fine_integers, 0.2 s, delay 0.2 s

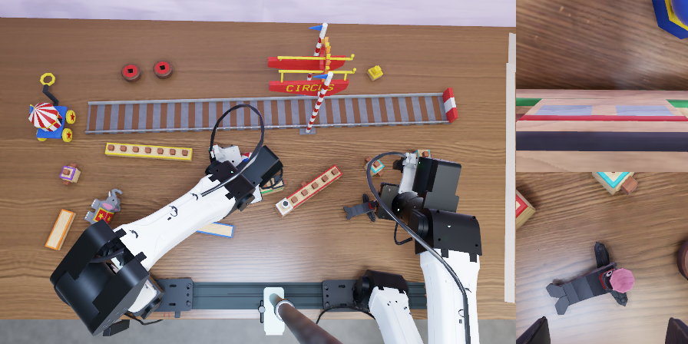R 205 -282 168, 41 -6 -91, -16 -99 -1, 48. L 234 56 86, 24 6 -97, 26 -97 1, 63. Camera 40 21 912, 28 -2 -96, 0 -100 2
20520,-28169,16808,30318,-2524,6660,4774,23355,5624,8631,-30640,-4090,-3795,6310

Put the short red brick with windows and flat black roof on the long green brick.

20544,-28172,16815,30300,-2543,6668,4726,22583,5796,7531,-30640,-4080,-3741,2229
